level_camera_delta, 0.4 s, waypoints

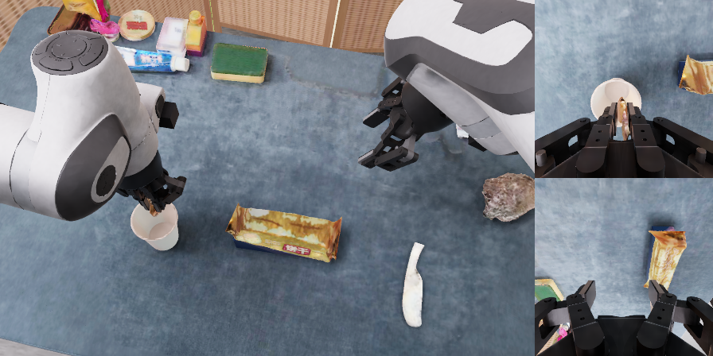R 151 607 373, -44 90 9, -19 0 -98, 60. L -175 681 309, 3 100 -2, 98 -3 -20, 11. Camera 823, 0 89 45, 100 0 0

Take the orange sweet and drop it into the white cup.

R510495484500500497499 L491503495502498503489
